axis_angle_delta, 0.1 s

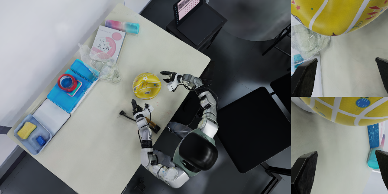R 353 -315 83, 85 20 -49, 51 -9 85, 64. L 391 -72 83, 71 -51 -48, -52 6 -85, 64. Camera 194 104 1284, 14 -20 -97, -82 -58 0

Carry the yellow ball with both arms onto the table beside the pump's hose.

right position: 0.4 -0.1 0.5; rotation: -0.46 -0.88 -0.07 0.8; gripper: 6.3
left position: 0.3 -0.5 0.5; rotation: 0.29 -0.90 -0.33 1.7; gripper: 6.3
